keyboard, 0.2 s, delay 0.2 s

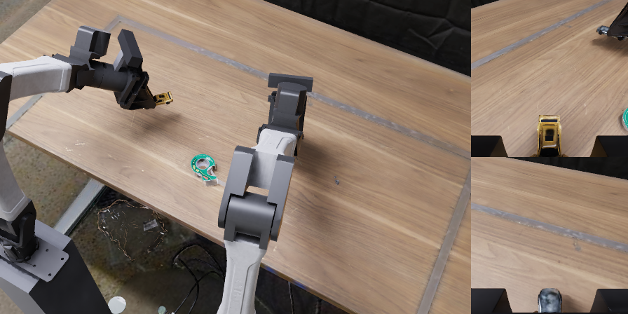R 115 1015 790, 12 56 82, 99 0 -15, 23. L -201 988 843, 78 56 26, 34 -4 -94, 25. Camera 1080, 0 82 57, 100 0 0

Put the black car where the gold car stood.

R> a19 w8 q2 x23 L> a3 r3 s3 e3 x25
